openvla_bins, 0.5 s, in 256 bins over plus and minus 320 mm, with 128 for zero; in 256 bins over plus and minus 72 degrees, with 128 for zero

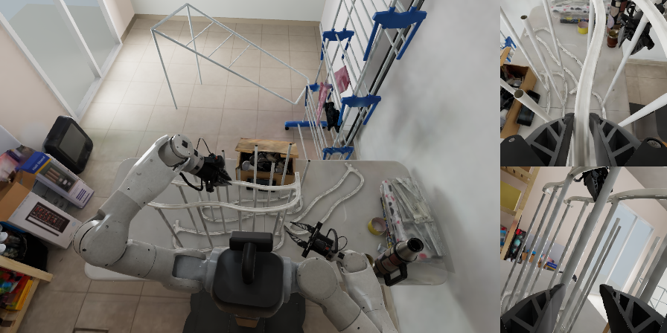R 164 247 1065, -88 -44 20, 46 -88 11, 36. L -82 56 990, 62 43 66, 2 83 -56, 14. Camera 1379, 1 -56 -83

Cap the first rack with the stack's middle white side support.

128 128 128 128 128 128 111 128 128 128 128 128 128 0
